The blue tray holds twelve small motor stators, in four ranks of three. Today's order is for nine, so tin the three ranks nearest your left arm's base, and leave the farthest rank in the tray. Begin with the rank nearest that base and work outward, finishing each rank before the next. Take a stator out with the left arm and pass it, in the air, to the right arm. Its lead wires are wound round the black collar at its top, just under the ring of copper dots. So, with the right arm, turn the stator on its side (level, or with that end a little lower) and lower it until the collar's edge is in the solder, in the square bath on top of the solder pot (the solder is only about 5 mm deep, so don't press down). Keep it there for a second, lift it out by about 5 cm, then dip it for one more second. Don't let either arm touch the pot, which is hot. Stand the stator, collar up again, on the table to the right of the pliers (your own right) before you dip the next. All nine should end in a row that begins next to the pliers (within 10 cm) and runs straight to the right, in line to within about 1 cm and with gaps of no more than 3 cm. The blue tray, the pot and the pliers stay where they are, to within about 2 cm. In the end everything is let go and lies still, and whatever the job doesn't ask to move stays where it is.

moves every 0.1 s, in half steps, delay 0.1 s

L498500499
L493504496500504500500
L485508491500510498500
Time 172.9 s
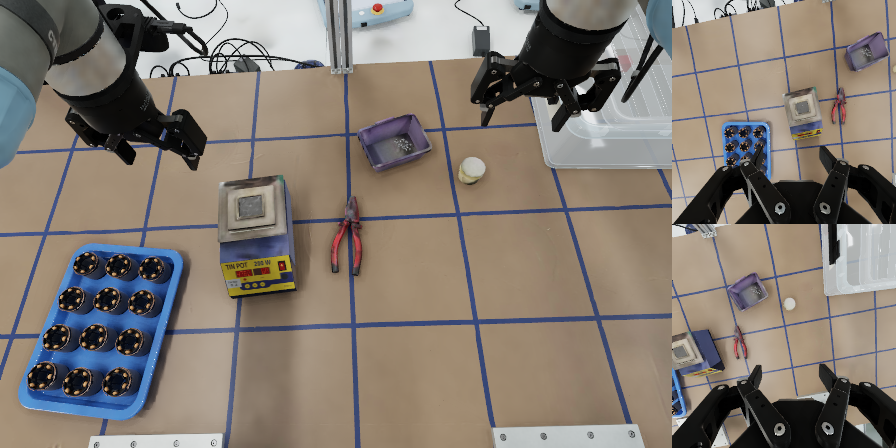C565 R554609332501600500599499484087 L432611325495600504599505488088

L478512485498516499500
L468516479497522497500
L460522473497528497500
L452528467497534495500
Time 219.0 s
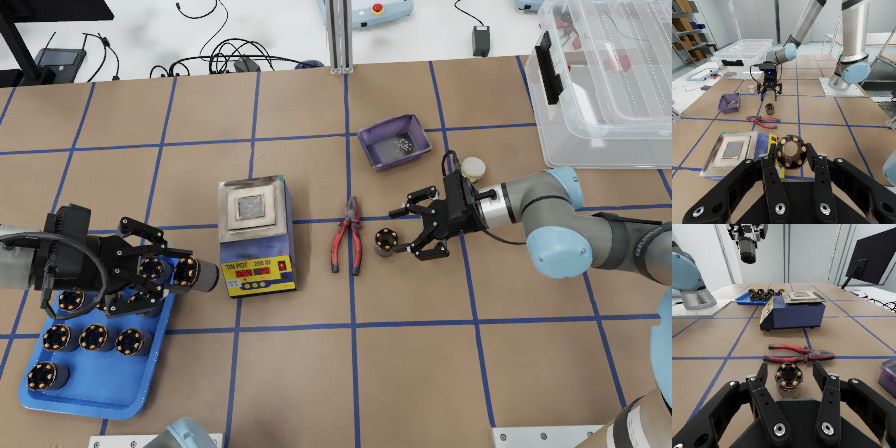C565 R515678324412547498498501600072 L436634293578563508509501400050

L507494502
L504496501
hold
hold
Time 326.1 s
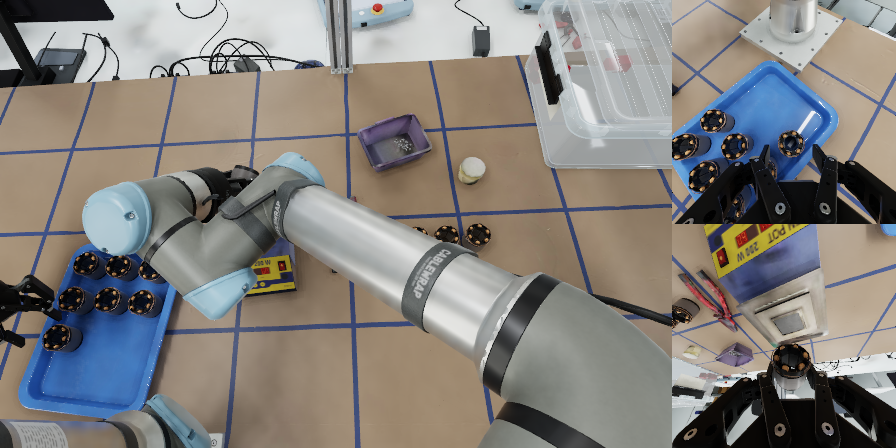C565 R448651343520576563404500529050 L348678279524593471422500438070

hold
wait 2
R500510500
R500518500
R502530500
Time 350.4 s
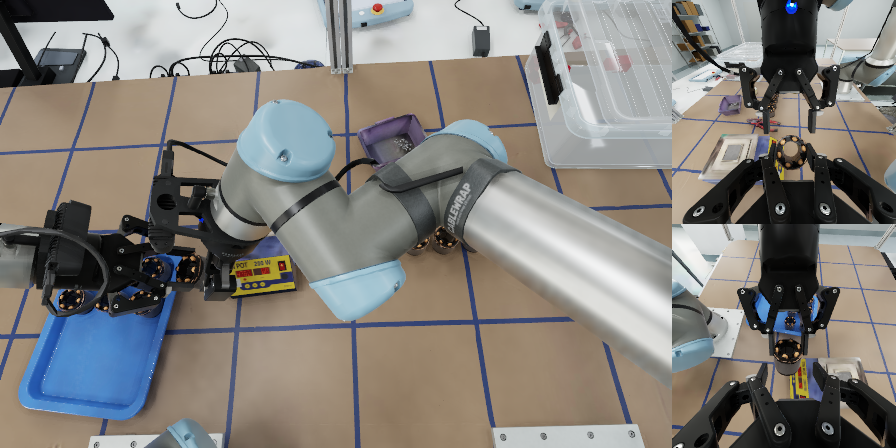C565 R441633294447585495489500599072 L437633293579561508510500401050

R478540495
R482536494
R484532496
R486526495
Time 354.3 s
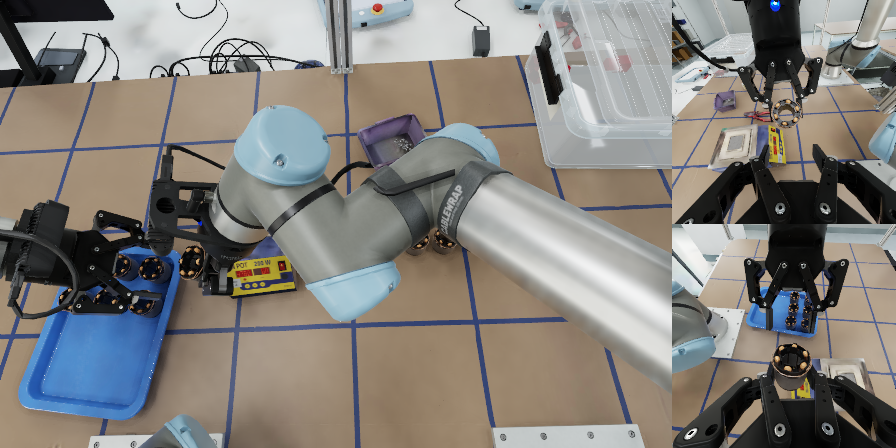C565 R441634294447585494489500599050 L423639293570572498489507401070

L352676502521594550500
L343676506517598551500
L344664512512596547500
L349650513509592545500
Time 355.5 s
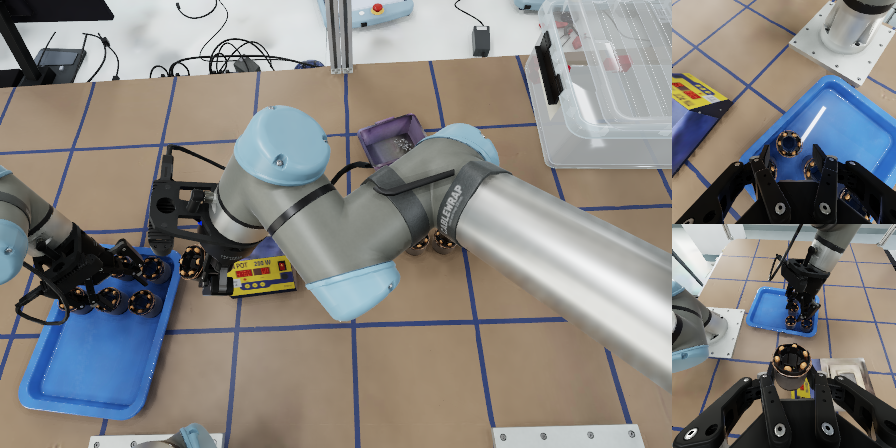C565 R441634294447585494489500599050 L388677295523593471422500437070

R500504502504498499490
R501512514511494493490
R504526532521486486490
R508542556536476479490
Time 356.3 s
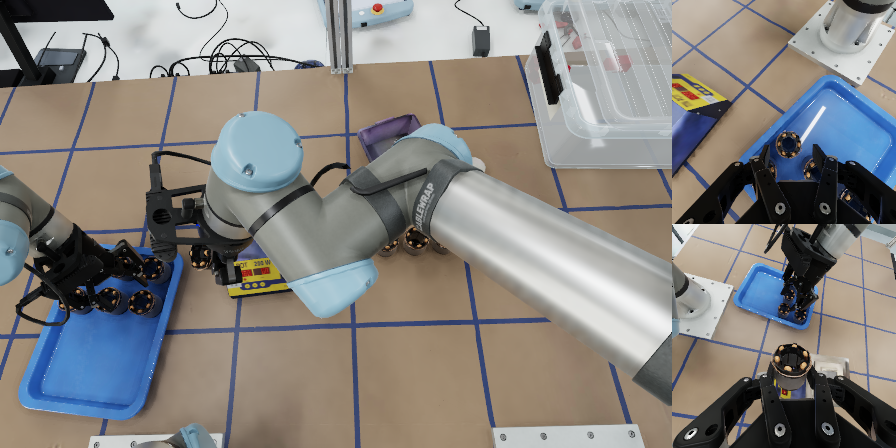C565 R442642304461592507472481594049 L388678295523593471422500438070

R523566641573432430490
R523556643573428422490
R523544643570428416490
R521530635567428413490
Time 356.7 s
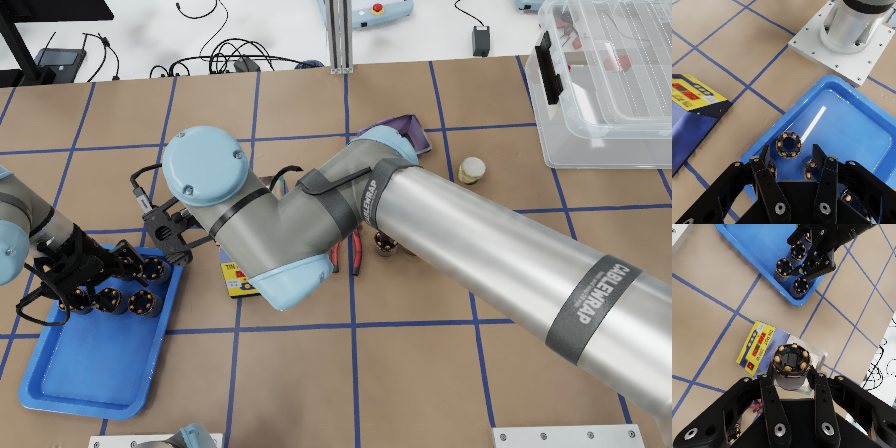C565 R445649319481595525444468576049 L388678295523593471422500438070

R519518625561432413490
R516506612553438415490
R512498596546446418490
R509492578537456427490
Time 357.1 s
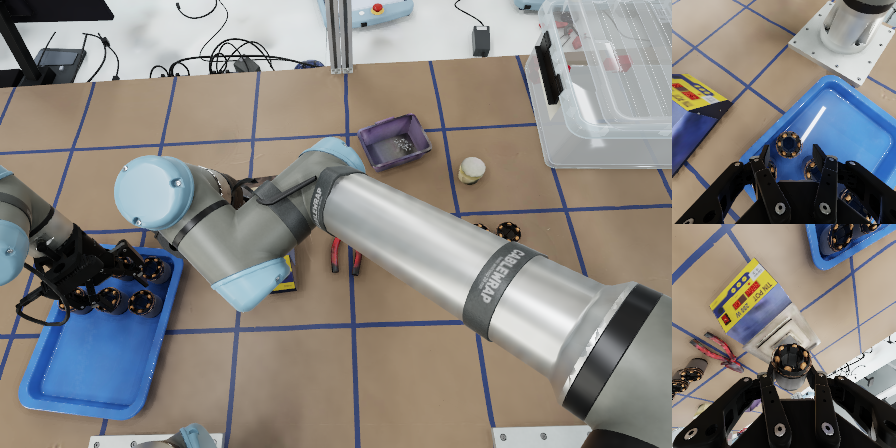C565 R447652334503588548416477548049 L388678295523593471422500438070

R505490561528466439490
R502490543519476454490
R502492526513484470490
R502494516508490482490
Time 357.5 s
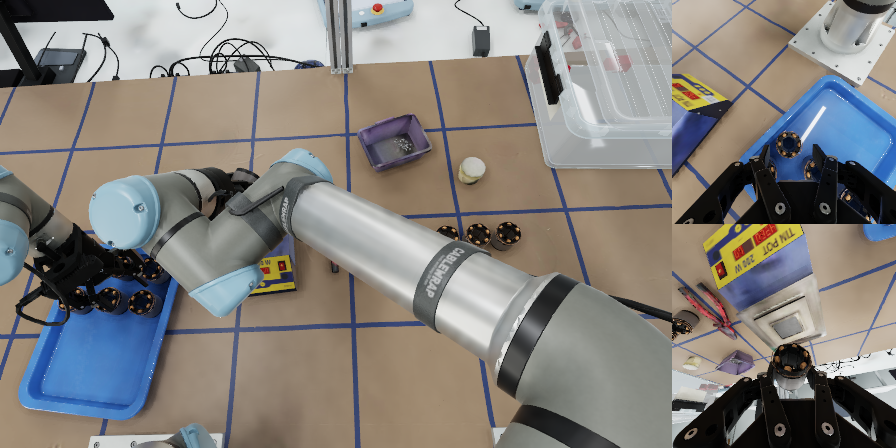C565 R448651342517578560405495532049 L388677295523593471422500438070

R502498508504494491490
R501498504
hold
hold
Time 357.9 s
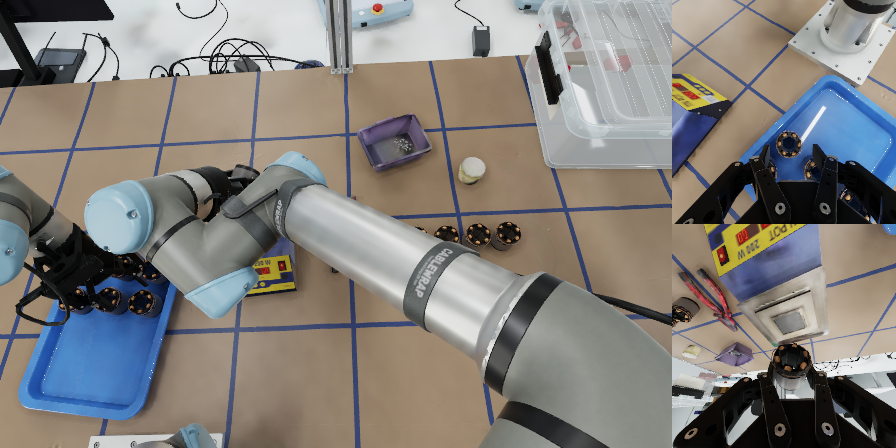C565 R448651344519576563404500529049 L388677295523593471422500438070

hold
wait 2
R500510500
R500518500
R500530500
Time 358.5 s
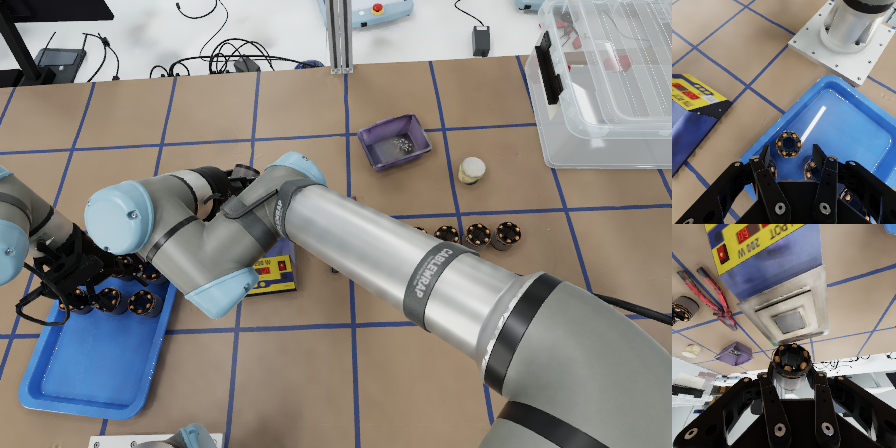C565 R448651344519575563404500529049 L388677295523593471422500438070

R500538500
R500544500
R500546500
R500548500
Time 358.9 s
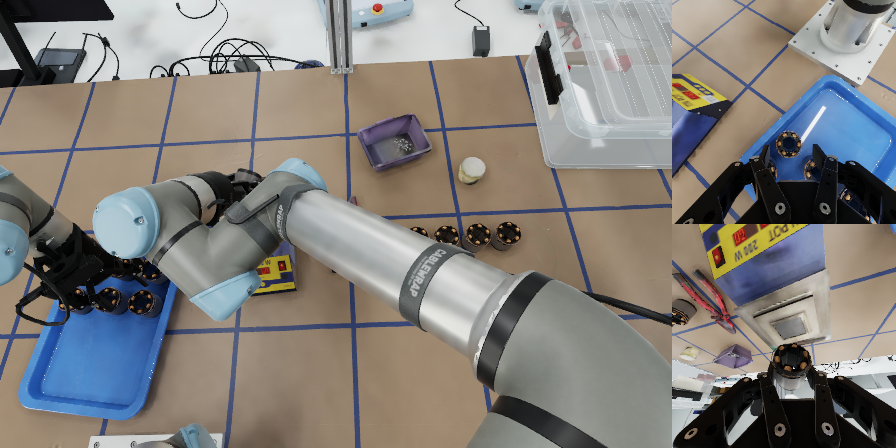C565 R448656344519575563404500529049 L388677295523593471422500438070

R500542500
R500536500
R500532500
R500524500
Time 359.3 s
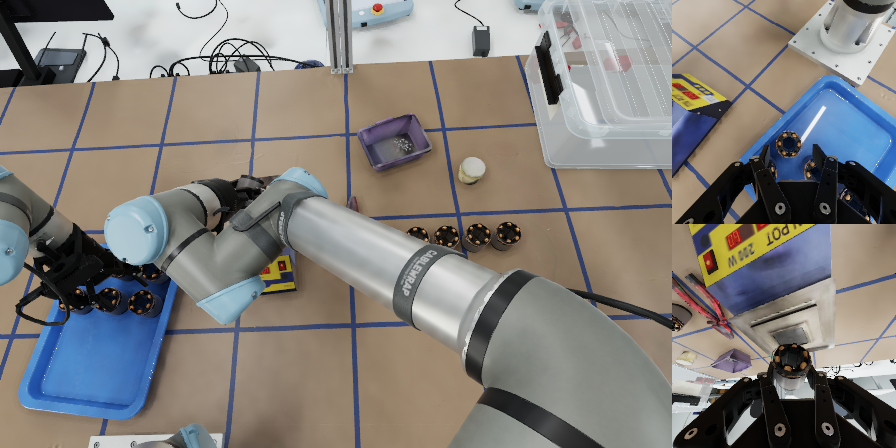C565 R448661344519575563404500529049 L388677295523593471422500438070

R500520500
R500514500
R500510500
R500506500
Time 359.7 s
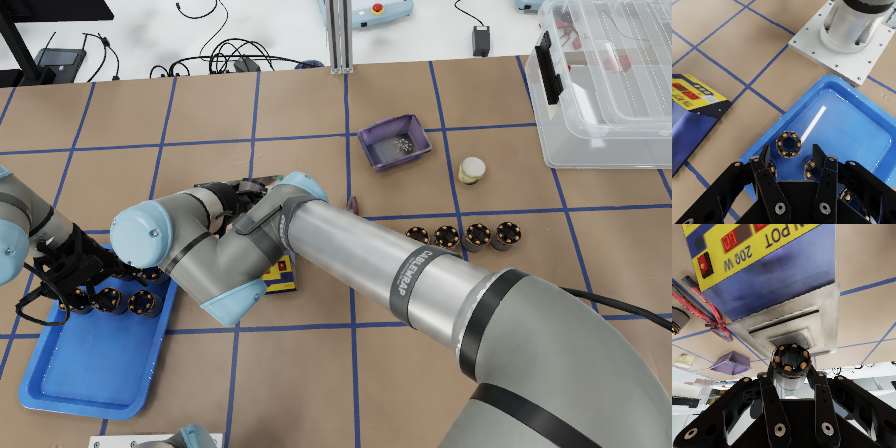C565 R448663343519575563404500529049 L388677295523593471422500438070

R500504500
hold
hold
hold
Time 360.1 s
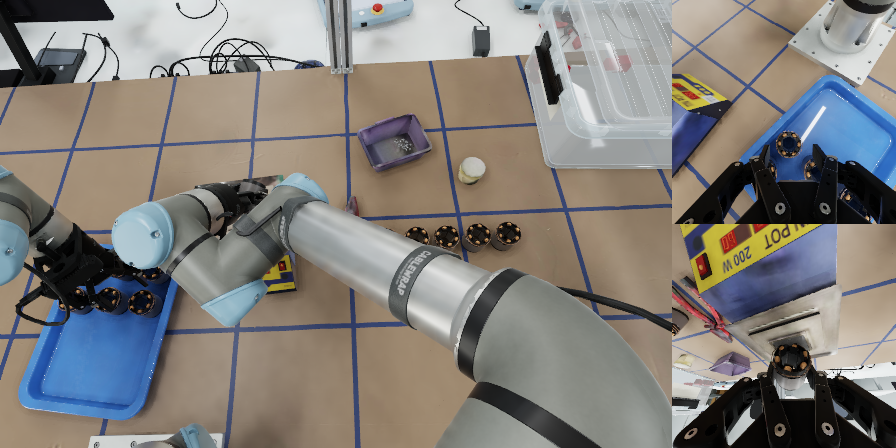C565 R448664343519576563404500529049 L388677295523593471422500438070

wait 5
R500494500
R500490500
R500478500
R500464500
R500454500
R500448500
R500446500
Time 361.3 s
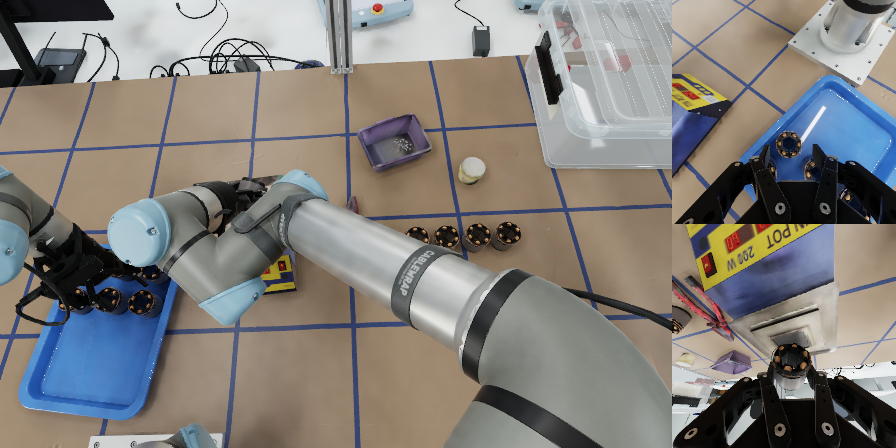C565 R448661343519576562404501529049 L388677295523593471422500438070

R498444500
R498444500
R498452500
R498460500
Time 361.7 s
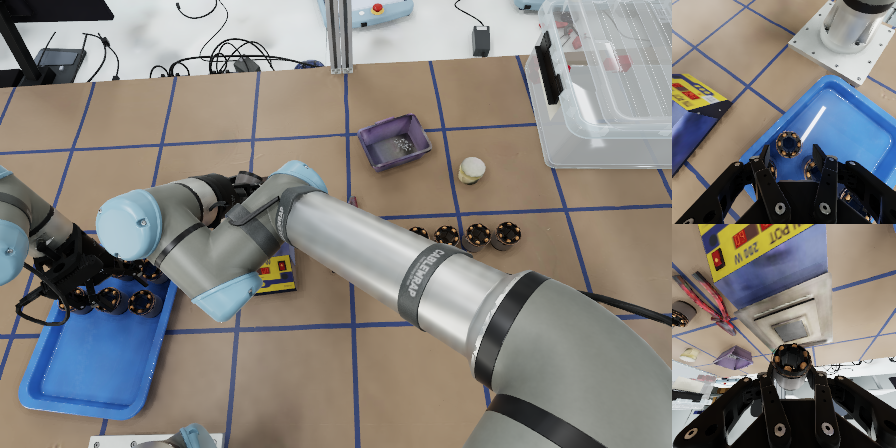C565 R448655343519576562404501529049 L388677295523593471422500438070

R498468500
R498486500
R498500500
R498516500
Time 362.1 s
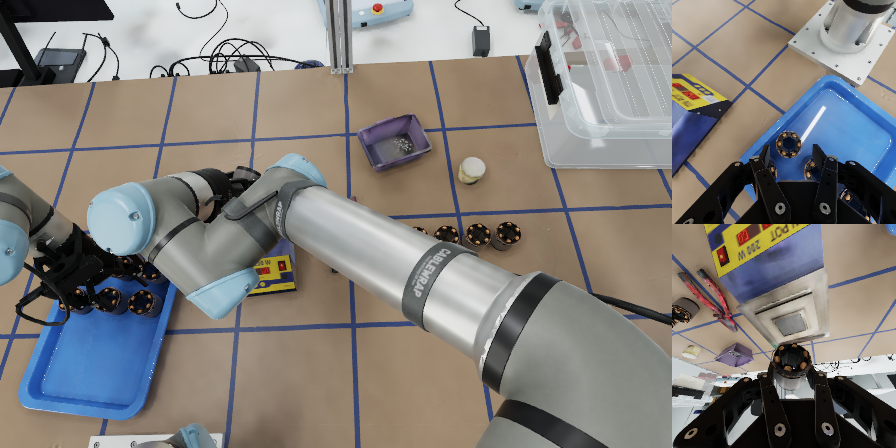C565 R448652343519576562404501529049 L388677295523593471422500438070

R498528500
R500540500
R500548500
R500550500
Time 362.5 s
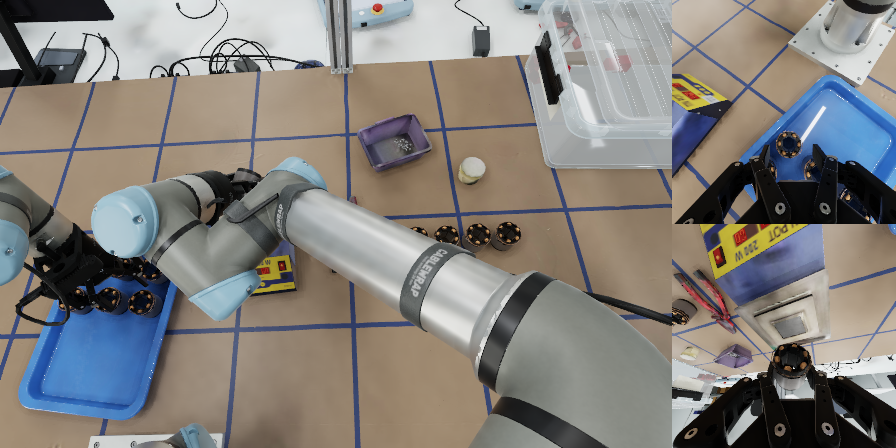C565 R448654344519576563404500529049 L388677295523593471422500438070

R500546500
R500540500
R500536500
R500528500
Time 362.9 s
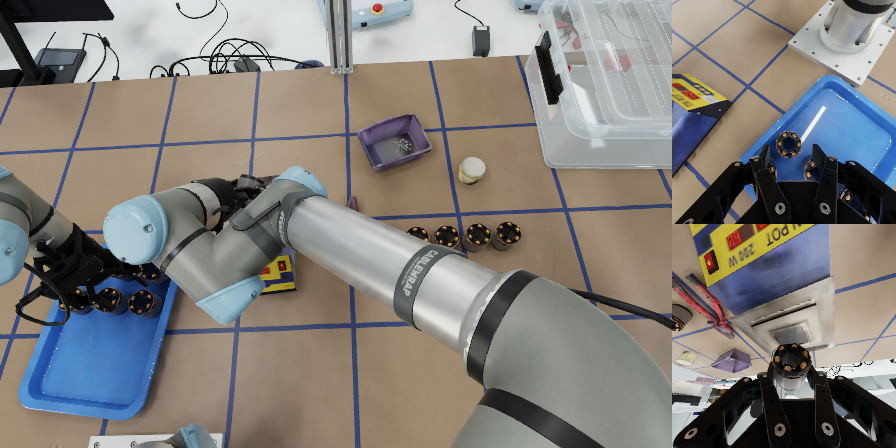C565 R448660343519576563404500529049 L388677295523593471422500438070

R500524500
R500516500
R500512500
R500508500
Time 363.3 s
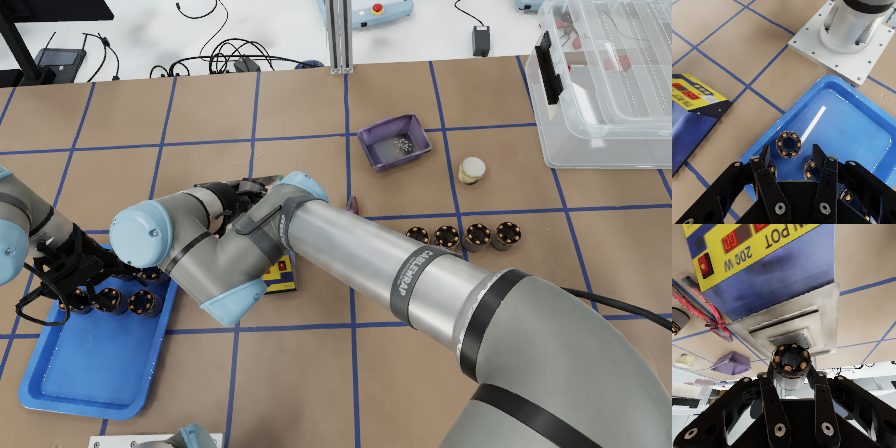C565 R448663343519576563404500529049 L388677295523593471422500438070

R500506500
R500504500
hold
hold
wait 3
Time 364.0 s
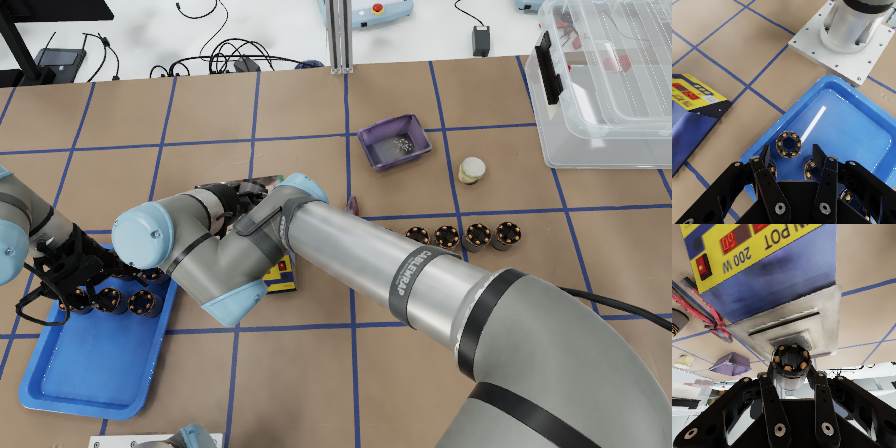C565 R448663343519576563404500529049 L388677295523593471422500438070

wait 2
R500494500
R500490500
R500480500
R500470500
R503462495489500505490
R508456490475502508490
R511458487464502511490
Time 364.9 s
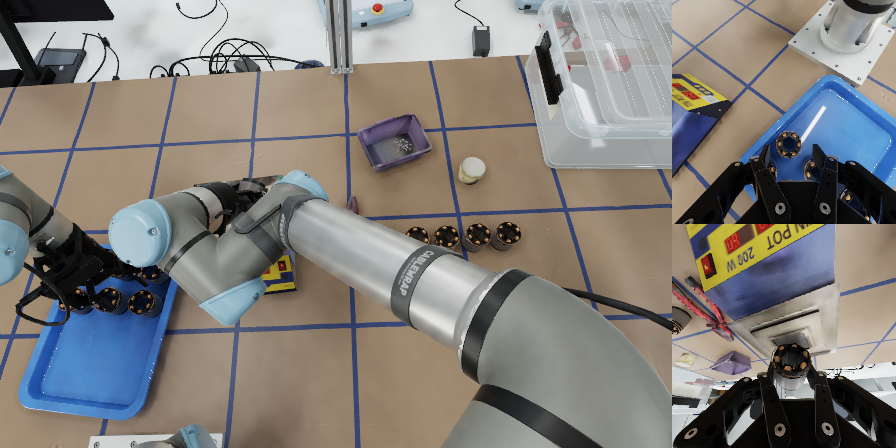C565 R448661343519577561404501529049 L388677295523593471422500438070

R515458484456502515490
R516458482452500516490
R517458479451500517490
R517456477449500517490
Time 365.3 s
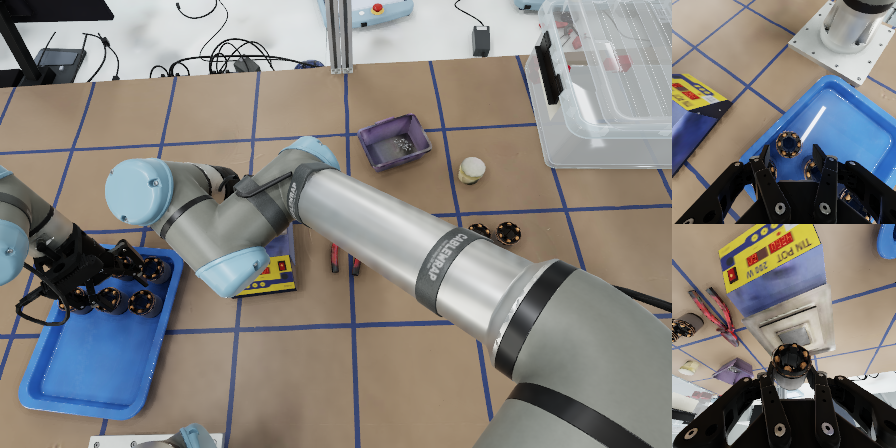C565 R450657341514588545404501529049 L388677295523593471422500438070

R517456477449500517490
R517456477449500517490
R517456477449500517490
R517456477449500517490
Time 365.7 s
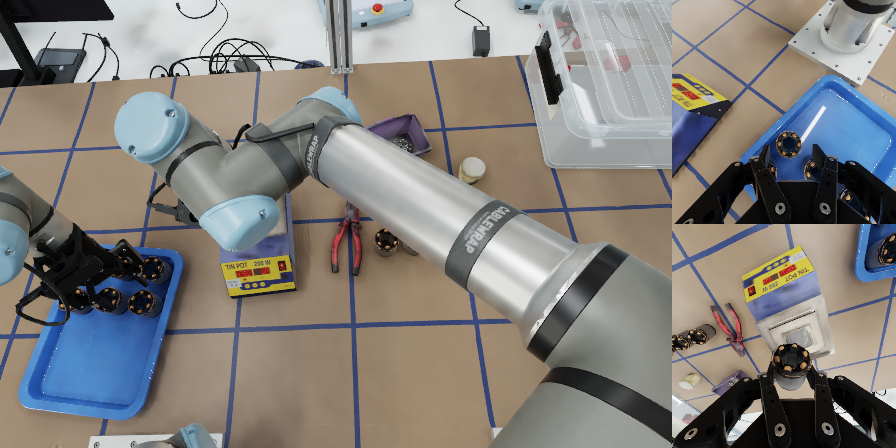C565 R452654339509596528404501529049 L388677295523593471422500438070

R517454477447502518490
R517454477447502518490
R517456477447502518490
R512468483460500512490
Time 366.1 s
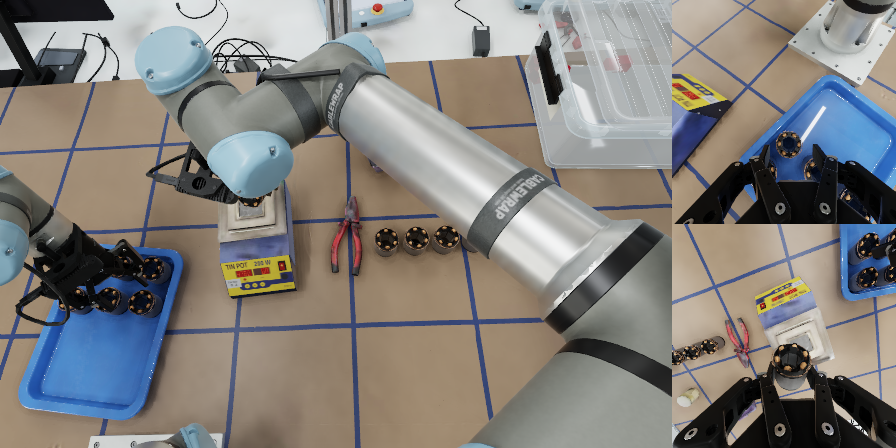C565 R454648336501600503404500529049 L388677295523593471422500438070

R508478490473500509490
R505486495485500506490
R501492498492500502490
R502494500
